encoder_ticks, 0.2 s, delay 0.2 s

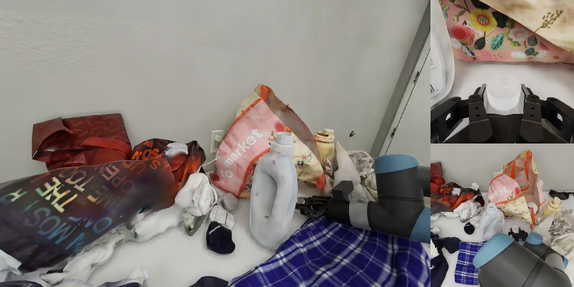R joints -220 -61 115 -21 -311 157, 605 -118 27, 91 10 -41, 11 -99 0, 43. Camera 358 403 404, 80 -50 -32, -51 -86 5
-451,1357,3353,1807,-1488,3838,43

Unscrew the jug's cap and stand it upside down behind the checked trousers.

-449,1365,3352,1796,-1487,3840,3
